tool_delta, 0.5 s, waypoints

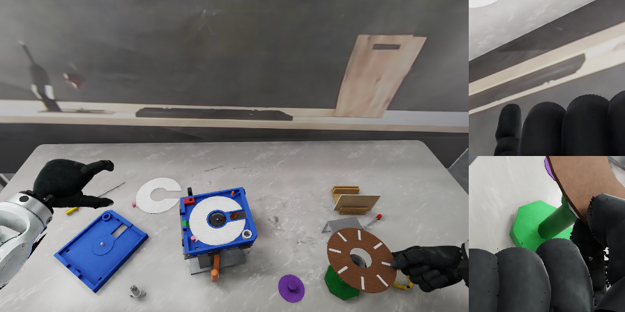R 351 568 247, -96 -3 27, 3 -100 0, 0, tips 12 -142 176, 15 -144 174, 2 -129 114, 45 -151 89, 21 -128 75. L -322 486 391, 36 85 38, -16 -34 92, 69, tips -52 114 210, -45 193 197, -16 130 115, -2 131 104, 11 127 97. Camera 711, 0 70 72, 100 -1 0

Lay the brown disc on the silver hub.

R501480499500501501499t499500500i500500500 L500500500500500500502t501500500i501499500l500500500
